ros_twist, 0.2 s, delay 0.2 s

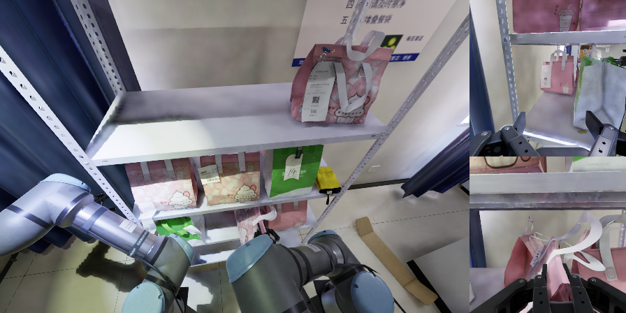R 327 -77 227, 99 14 -3, 14 -99 0, 26. L 478 687 249, 35 -92 -17, -93 -36 1, 88. Camera -69 79 1140, 69 -3 -72, -4 -100 1

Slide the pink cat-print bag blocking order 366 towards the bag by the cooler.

right_twist: {linear: {x: 0.000, y: 0.000, z: 0.003}, angular: {x: 0.02, y: -0.01, z: -0.01}}
right_gripper: {position: 0.051}
left_twist: {linear: {x: 0.000, y: 0.000, z: 0.000}, angular: {x: 0.00, y: 0.00, z: 0.00}}
left_gripper: {position: 0.088}
